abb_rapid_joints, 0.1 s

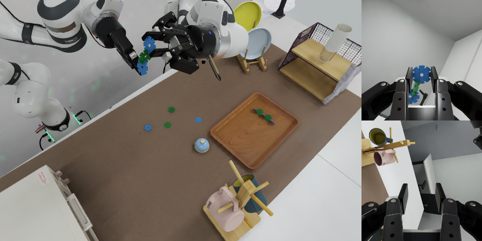R joints 55 -39 -6 -136 -81 127 10, 437 -150 500, 97 0 -26, 25 -22 94, 41. L joints -43 24 -1 -65 -123 126 79, 566 -181 669, 5 -89 45, -87 19 46, 32. Camera 877 -376 957, -42 36 -83, 65 76 -1
T_ROB_R: MoveAbsJ [55.0,-39.4,-5.8,-135.9,-81.1,127.4,9.9], vmax, fine, tool0;
T_ROB_R: g_MoveTo 41.2;
T_ROB_L: MoveAbsJ [-43.0,23.6,-0.8,-65.0,-123.3,125.9,78.7], vmax, fine, tool0;
T_ROB_L: g_MoveTo 31.9;

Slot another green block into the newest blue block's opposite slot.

T_ROB_R: MoveAbsJ [56.3,-35.9,-5.3,-136.0,-76.5,125.4,5.2], vmax, fine, tool0;
T_ROB_R: g_MoveTo 41.4;
T_ROB_L: MoveAbsJ [-42.6,23.6,-0.6,-64.1,-121.3,125.8,72.1], vmax, fine, tool0;
T_ROB_L: g_MoveTo 0.3;
